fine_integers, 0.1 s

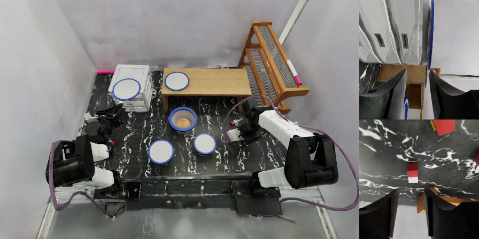R 238 -320 65, 3 -6 -100, 93 38 1, 38. L 351 307 161, 100 -7 -6, 6 1 100, 31. Camera -122 11 846, 51 2 -86, 0 -100 -2
23847,-32045,6487,17166,25580,-439,3765,35139,30716,16145,12746,12137,11174,3063

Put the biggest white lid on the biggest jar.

23848,-32046,6489,17166,25580,-439,3818,34821,30539,17694,12387,11460,11600,2982
